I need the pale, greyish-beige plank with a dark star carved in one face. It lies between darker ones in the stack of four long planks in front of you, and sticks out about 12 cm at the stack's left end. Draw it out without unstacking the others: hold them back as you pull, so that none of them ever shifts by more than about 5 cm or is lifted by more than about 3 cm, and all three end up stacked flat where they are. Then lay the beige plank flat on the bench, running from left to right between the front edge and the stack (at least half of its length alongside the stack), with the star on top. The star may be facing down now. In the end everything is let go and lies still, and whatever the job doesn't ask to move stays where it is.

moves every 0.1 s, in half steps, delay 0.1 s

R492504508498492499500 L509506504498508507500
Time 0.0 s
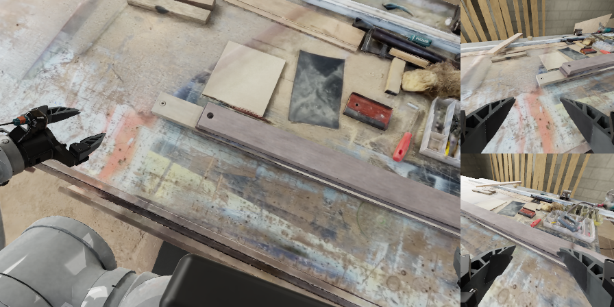C571 R619663259498557582600498504079e556642165 L425665326552559562576500435079e413639212

R486508516493486496500 L519512510497514513500
R482508519493484496500 L523514511496516516500
R480508520493482496500 L525514508496518516500
R480508520493482496500e540476486 L525514508496518516500
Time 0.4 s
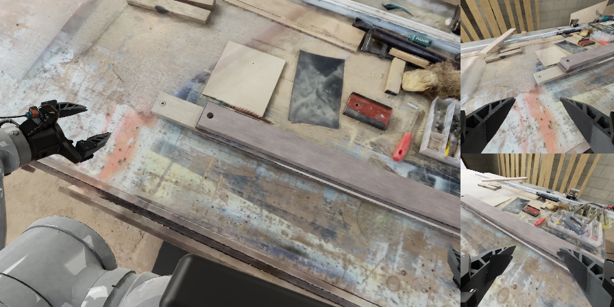C571 R616664262491561579599495515079e561640164 L428668328552566555568506427079e409637216

R480508520493482496500e542472485 L525516508495516514500
R481512515491482496500 L525516508495516514500
R482510517493482496500 L525514510496518516500
R482510517493482496500 L524512512498518515500
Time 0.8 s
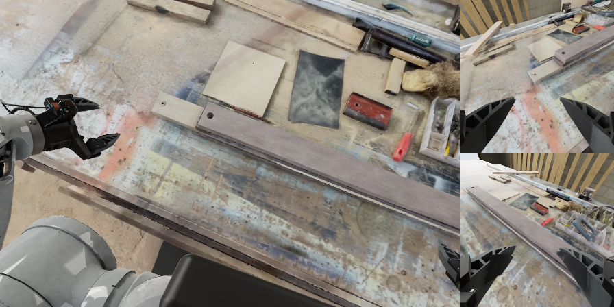C571 R612665266484565575596493526079e568637163 L433670330551572547560510420079e403635221

R482510519493484496500 L524514512498516515500
R482508519492482494500e544476501 L523516511496516516500e467478540
R480508520493482496500e546474501 L523514511496518516500e467476541
R482510517491482496500 L521516509496518516500
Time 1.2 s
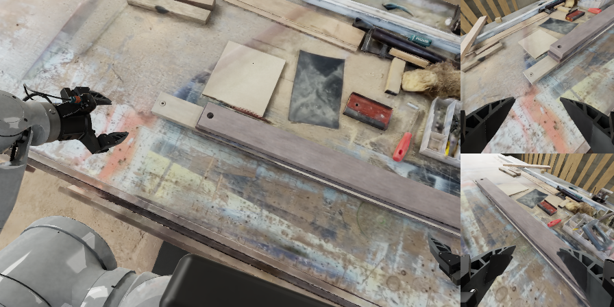C571 R608667270477570568591492540079e576633164 L438673332547579538546515413079e397631229

R482510519493482496500 L521516511496516516500
R482508519493484496500 L523514511495516514500
R482508519493484496500 L523514511495516514500
R482508519492482494500 L521514511496516516500
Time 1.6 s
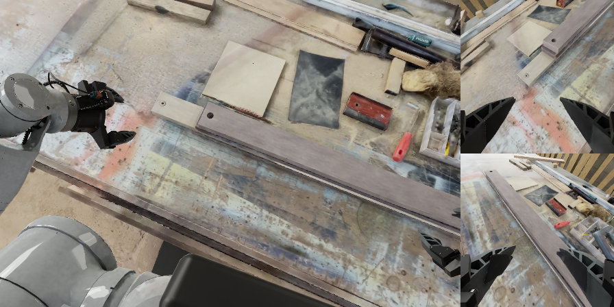C571 R605669273472573562587491549079e584630166 L442676334543585532535516408079e392627238

R482508519493482496500e545472515 L521514511498516515500
R482508519493482496500e546470517 L521514511498516515500
R484512517492482494500 L521516511496518516500
R484508519493484496500 L520514513496518516500
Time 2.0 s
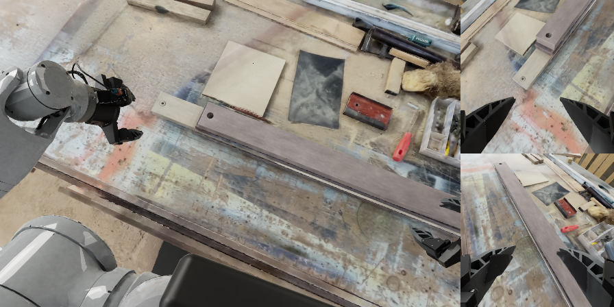C571 R600671277467578553578491562079e593625171 L447679337536590524520517404079e389621250

R484508519493484496500 L520514513496516516500
R482508519492482494500 L521514511496516516500
R482506519493482496500 L521514511496516516500
R485506520493484496500 L521512511496516516500
